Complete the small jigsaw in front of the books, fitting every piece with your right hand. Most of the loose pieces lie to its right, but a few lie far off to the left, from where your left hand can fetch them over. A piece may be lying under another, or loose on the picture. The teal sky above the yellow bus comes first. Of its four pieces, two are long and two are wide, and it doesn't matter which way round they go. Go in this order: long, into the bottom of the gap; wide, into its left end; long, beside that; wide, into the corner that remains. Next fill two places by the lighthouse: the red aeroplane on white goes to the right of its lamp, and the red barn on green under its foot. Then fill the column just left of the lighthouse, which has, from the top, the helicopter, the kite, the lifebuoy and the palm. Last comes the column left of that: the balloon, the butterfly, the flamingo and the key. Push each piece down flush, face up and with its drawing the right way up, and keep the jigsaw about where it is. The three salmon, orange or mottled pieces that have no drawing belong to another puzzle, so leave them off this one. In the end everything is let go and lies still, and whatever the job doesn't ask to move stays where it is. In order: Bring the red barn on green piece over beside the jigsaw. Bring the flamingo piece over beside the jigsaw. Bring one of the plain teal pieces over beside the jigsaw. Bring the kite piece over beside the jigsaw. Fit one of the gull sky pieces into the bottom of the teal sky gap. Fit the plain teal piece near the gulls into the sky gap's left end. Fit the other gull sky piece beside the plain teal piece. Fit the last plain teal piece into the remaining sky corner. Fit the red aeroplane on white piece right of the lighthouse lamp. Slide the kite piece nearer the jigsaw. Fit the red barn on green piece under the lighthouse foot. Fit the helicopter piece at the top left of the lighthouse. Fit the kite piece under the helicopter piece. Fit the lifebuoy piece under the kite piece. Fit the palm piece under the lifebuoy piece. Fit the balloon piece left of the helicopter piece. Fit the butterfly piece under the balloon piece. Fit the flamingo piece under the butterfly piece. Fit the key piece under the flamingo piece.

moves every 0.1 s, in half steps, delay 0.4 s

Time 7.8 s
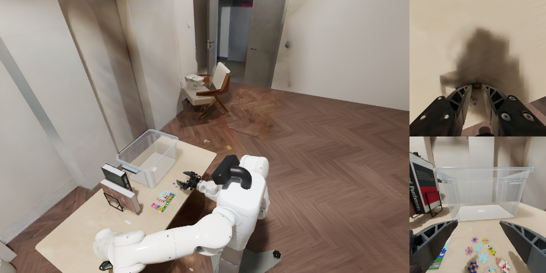C538 R457769481414509550551504586086e581749410 L396794349502600502578497562018e443674319

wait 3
L498492501
L496484500
L503482512501516502500
L511484521501532502500
L523484540500538500500
L526482552499538503500e499470532
L532484562501536502500e498470534
L534484561498534501500
L526488548498524501500
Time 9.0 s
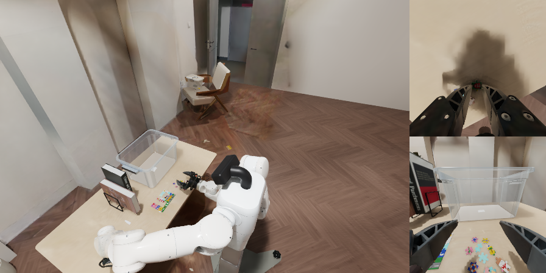C538 R457769481414509550551504586086e581749410 L397791352502600501587498550018e443671320

L528490551501522502500
L530490559501526502500
L532488562502528499500
L532490562500526500500
L533494564501526502500
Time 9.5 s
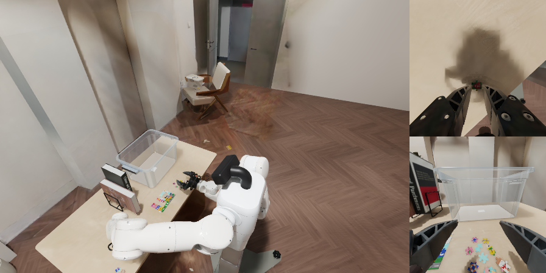C538 R457769481414509550551504586086e581749410 L405788366501600500597499524018e443666328

L536494567500526500500
L536498565500526500500
L536500565500528500500
L538502564502526499500
L537504566502526499500
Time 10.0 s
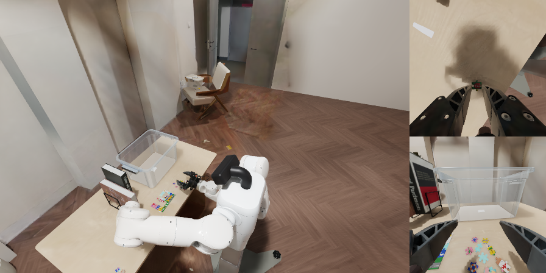C538 R457769481414509550551504586086e581749410 L413786381500600500600500501018e443664336

L536506565500528500500
L533506560500526500500
L532508558499528498500
L530508559499530498500
L524506549500524500500
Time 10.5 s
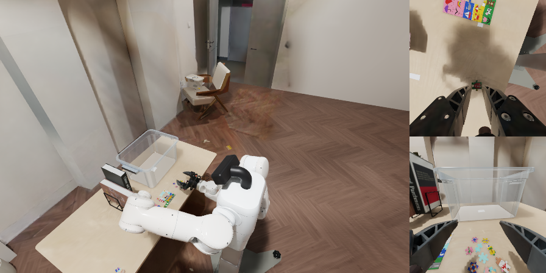C538 R457769481414509550551504586086e581749410 L422787398500600501597500477018e444664348

L520508539500522500500
L517508534499522498500
L515506531499520498500
L509504522500516500500
L509506518500518500500
